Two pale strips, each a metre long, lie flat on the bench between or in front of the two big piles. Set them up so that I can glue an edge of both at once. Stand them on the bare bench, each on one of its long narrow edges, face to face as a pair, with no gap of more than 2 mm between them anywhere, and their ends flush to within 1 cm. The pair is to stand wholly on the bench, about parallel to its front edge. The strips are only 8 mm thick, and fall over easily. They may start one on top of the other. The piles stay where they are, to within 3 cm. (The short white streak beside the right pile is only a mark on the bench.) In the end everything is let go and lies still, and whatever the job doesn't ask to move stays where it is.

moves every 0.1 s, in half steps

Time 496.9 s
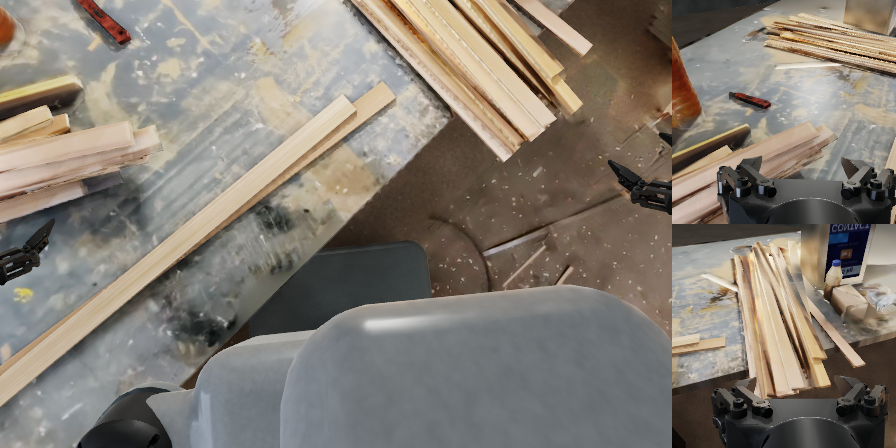C582 R613682302462559571589501546090e621647158 L391682279524560577595501470089e406647141

L511524482495510503500
L520548464490522507500
L529580440481532509488e491434493
L537600427476540512488e484430500
L543610421474544511484
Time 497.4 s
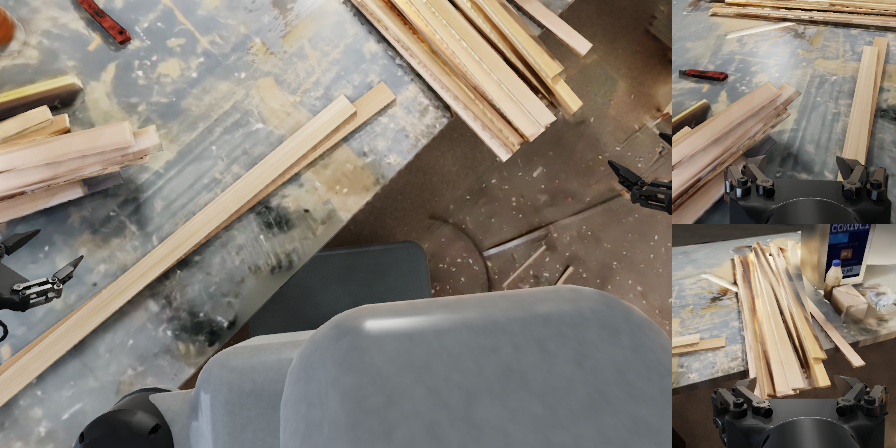C582 R613682302462559571589501546090e621647158 L397697269535570563586504448080e404638140

L544606425476542512490
L542606439478536511490
L546604455481532507494
L544596483489518503500
L540590505496508501500
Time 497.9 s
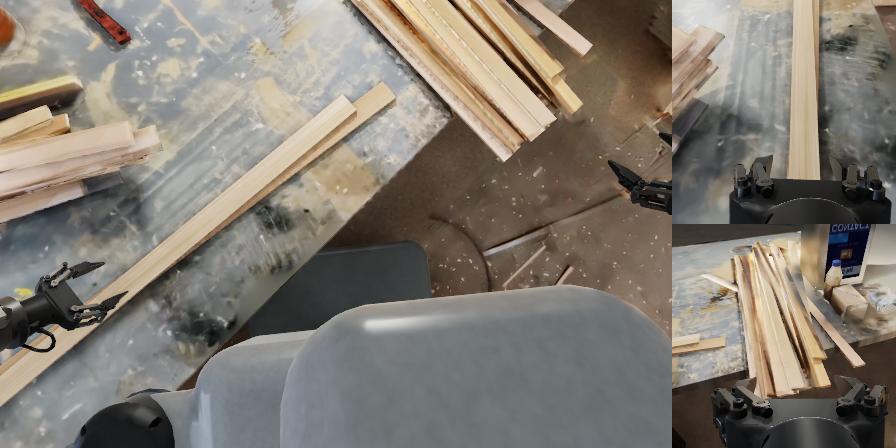C582 R613682302462559571589501546090e621647158 L409726257543582538566501425066e396632148

L532570511
L523550513
L510524507
L504508501
hold
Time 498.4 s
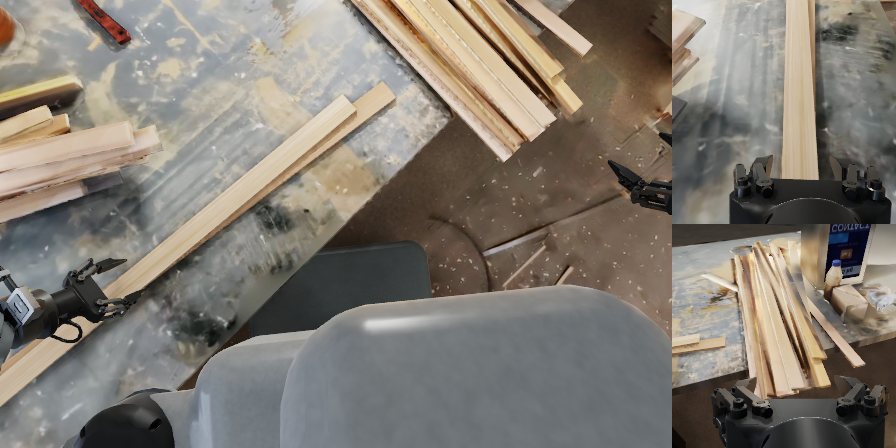C582 R613682302462559571589501546090e621647158 L413734258544582537565500424066e391633152

hold
L498504501
L498508499
L500510500
L500506500
L500506500
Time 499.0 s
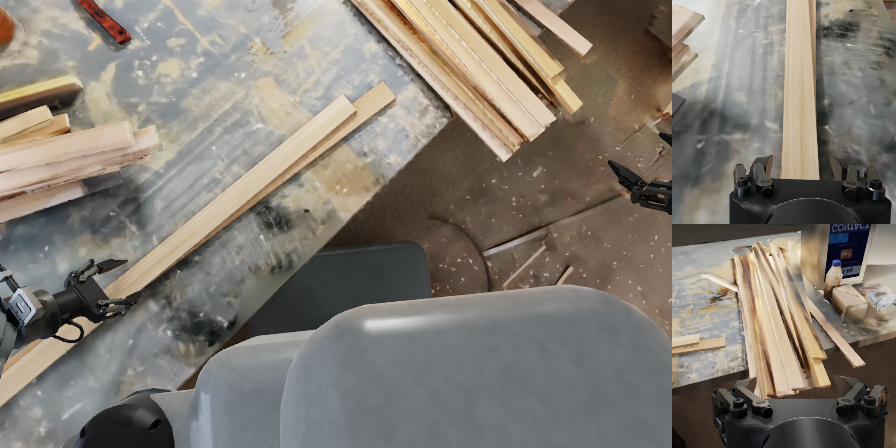C582 R613682302462559571589501546090e621647158 L413735258544582537565500424066e391633153

L500508500
L500510500
L499508502
L499508502
L500508500
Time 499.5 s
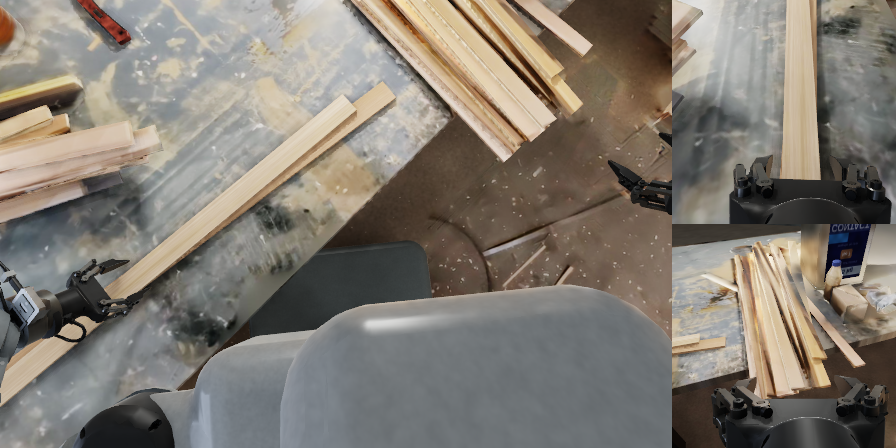C582 R613682302462559571589501546090e621647158 L413738258544582537565500424066e390633154

L500508500
L500506500
L499506502
L500508500
L500508500
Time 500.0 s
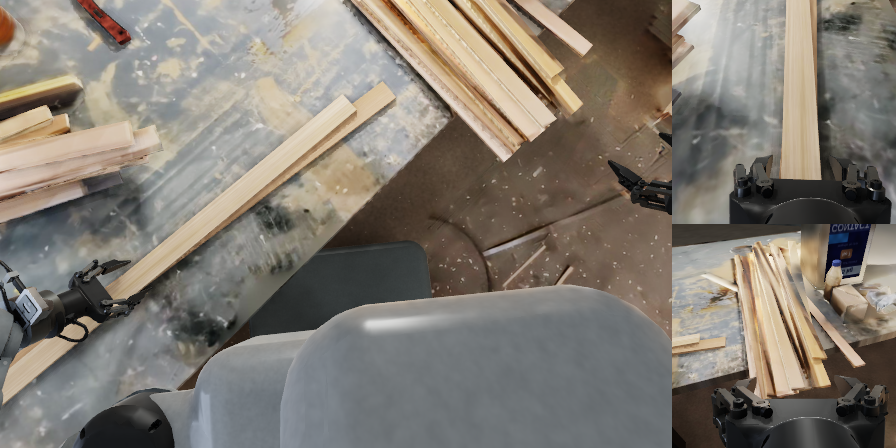C582 R613682302462559571589501546090e621647158 L413739258544582537565500424066e389634154

L500510500
L499510502
L500506500
L500506500
L499508502
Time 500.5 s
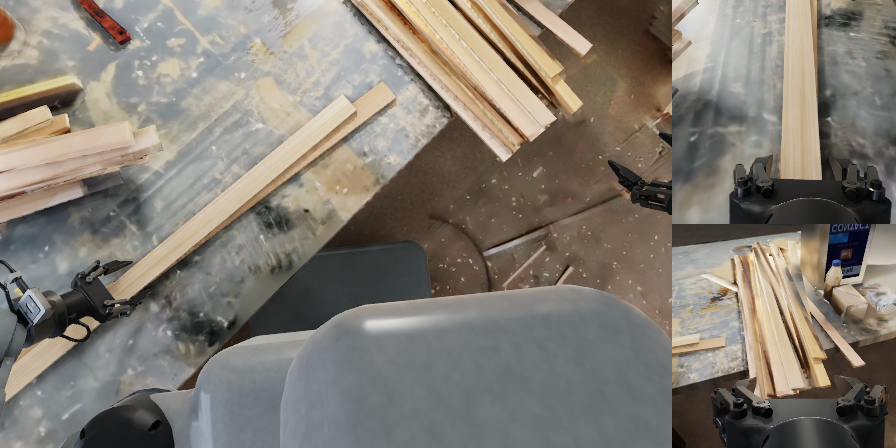C582 R613682302462559571589501546090e621647158 L413741258544582537565500424066e389634155

L499506502
L500506500
L500508500
L500506500
L500500500
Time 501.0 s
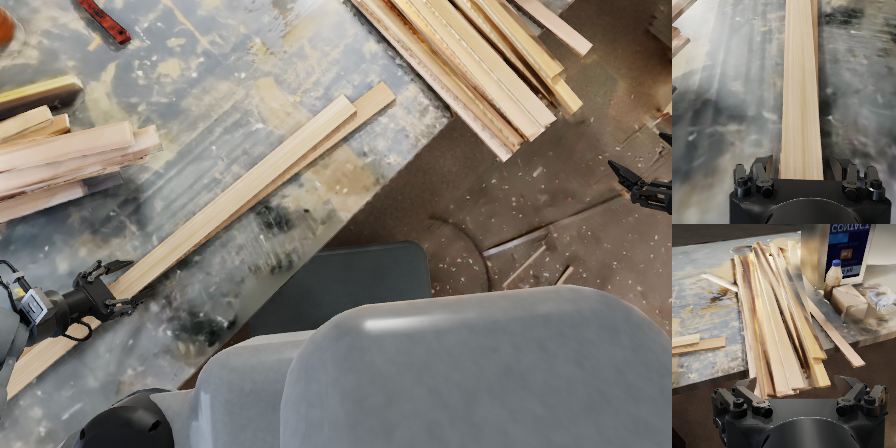C582 R613682302462559571589501546090e621647158 L413742258544582537565500424066e388634156

L500500500
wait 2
L500488500
L500476500
L499482502
L500494500
hold
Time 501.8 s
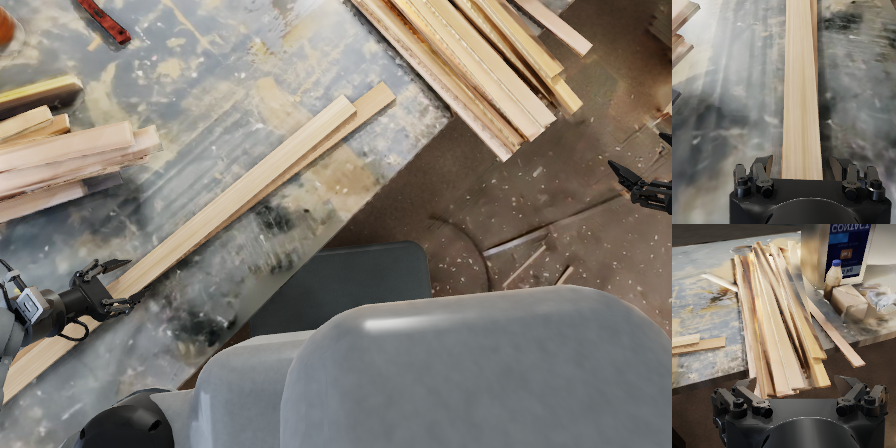C582 R613682302462559571589501546090e621647158 L413740259544582537565500424066e389634155

hold
L502498499500500500460
L502498499500500500460
L502500501500500500460
L500500500500500500460
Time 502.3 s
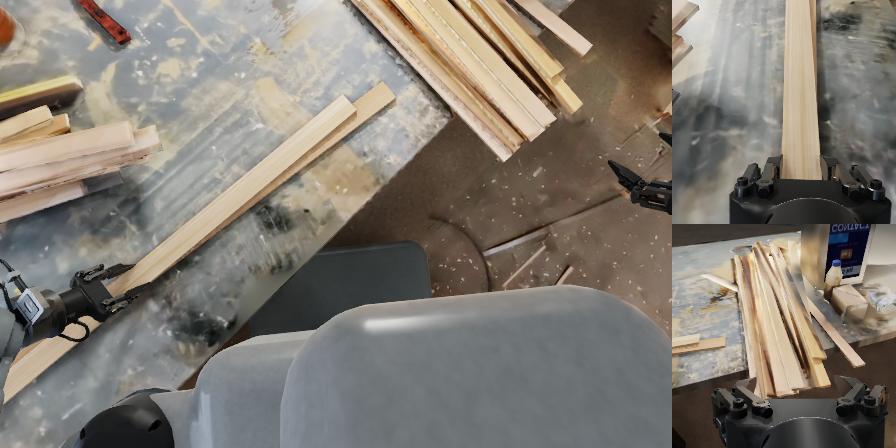C582 R613682302462559571589501546090e621647158 L413739258544582537565500424043e389634155

L500500500500500500460
L500500500500500500460
L500478500
L500454500
L518446526
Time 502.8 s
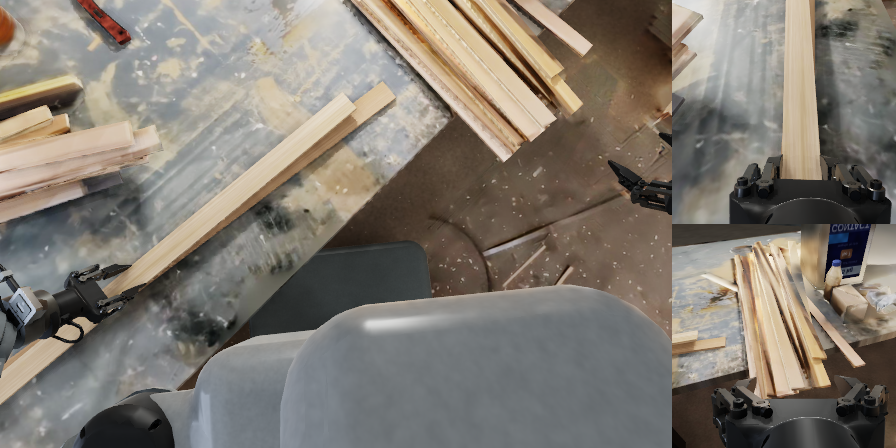C582 R613682302462559571589501546090e621647158 L413735258544582537565499424043e391633153

L534452549500504500490
L552470566502508499490
L554486575504508499490
L547496557501506498490
L534496541500506500490
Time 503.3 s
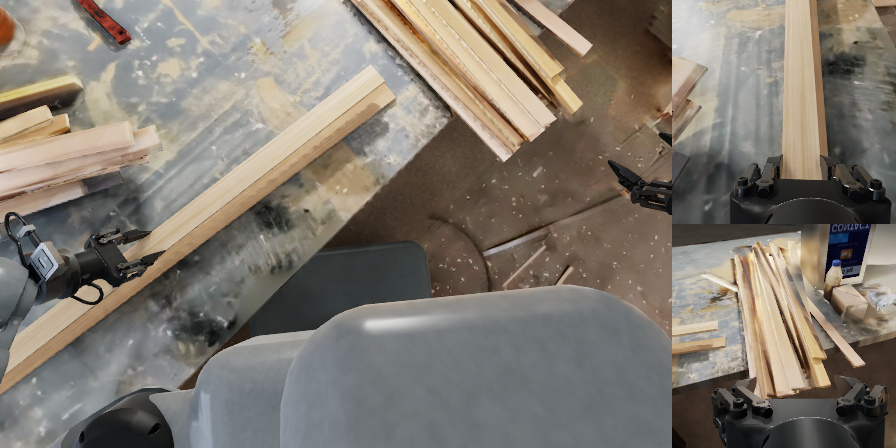C582 R613682302462559571589501546090e621647158 L423729272545582535562499422043e382635165

L517498519
L509498507
hold
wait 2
L508514494
L515530483
